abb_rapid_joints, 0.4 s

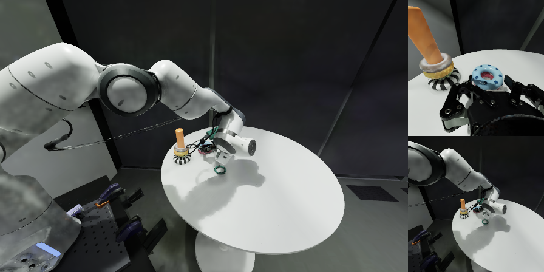R joints -16 60 -1 -78 67 101 43, 688 21 50, 11 90 -42, 99 -13 0, 88. Camera 187 -487 513, 60 63 -49, 72 -70 -2
MoveAbsJ [-16.3,59.7,-1.1,-77.9,66.5,101.0,43.4], vmax, fine, tool0;
g_MoveTo 87.6;

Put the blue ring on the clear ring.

MoveAbsJ [-16.3,61.3,-1.0,-76.8,66.6,101.4,43.0], vmax, fine, tool0;
